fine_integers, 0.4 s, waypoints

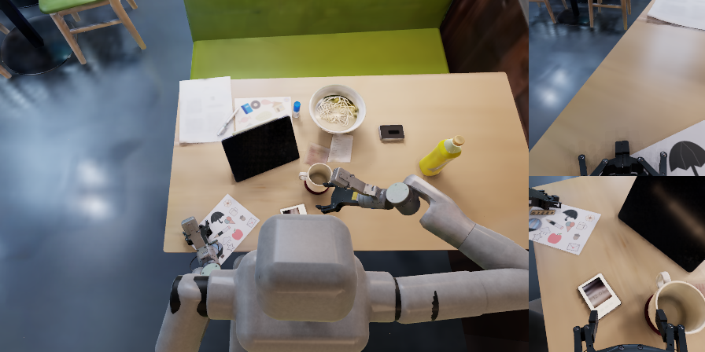R 309 -108 145, 24 70 -67, 95 -32 0, 70. L 241 320 12, 74 41 -53, 48 -88 0, 0. Camera -23 58 1188, 36 2 -93, 1 -100 -2
30927,-10806,14527,-20358,-14553,-9127,6969,24120,32001,1154,-24765,-6366,-13708,0

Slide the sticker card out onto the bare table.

30919,-10792,14526,-20366,-14553,-9120,7000,20983,29366,566,-24938,-6048,-13810,0
